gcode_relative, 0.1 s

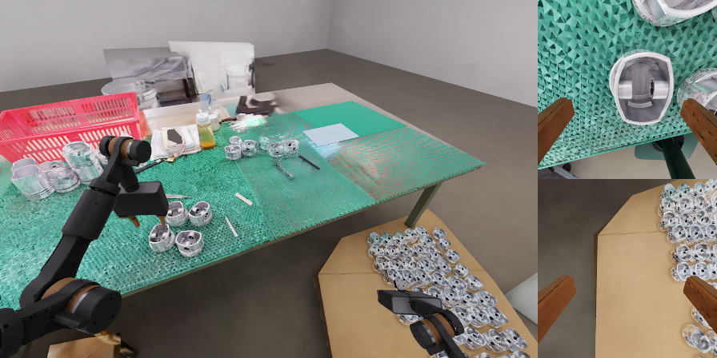R 550 -431 -158, 59 -2 -81, -4 -100 -1, 72. L 652 362 95, 1 1 -100, 5 -100 -1, 72. Base. Camera 188 -2 663, 77 0 -64, 0 -100 1

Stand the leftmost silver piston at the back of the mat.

T2 G91 G1 X-2.6 Y-3.2 Z-5.1 A0.0 B0.3 C0.1 S71.8
